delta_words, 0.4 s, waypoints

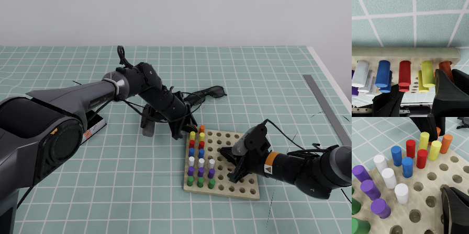R 141 529 309, -61 55 57, 69 1 73, 0. L 54 515 379, 58 81 -1, 3 -2 100, 12. Camera 554, 1 78 63, 100 -2 0

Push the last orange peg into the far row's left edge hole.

R right 1 down 4 near 1 tipnear 1 tipright 1 L left 4 down 4 away 4 tipnear 1 tipright 4 close 12
